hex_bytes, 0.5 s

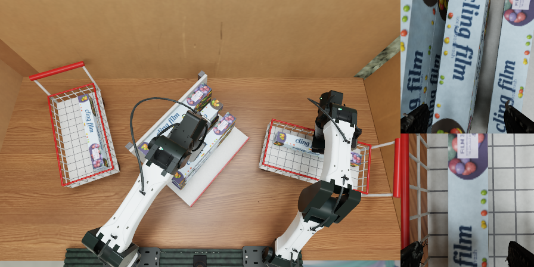R 452 842 241, 40 91 -11, -29 2 -96, 62. L -40 734 227, 8 89 44, 81 20 -56, 61. Camera 988, 0 95 32, 100 0 0

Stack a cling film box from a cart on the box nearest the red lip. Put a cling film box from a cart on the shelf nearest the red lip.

8008008008008008005B276C50C6DB86F7ED64B5BA
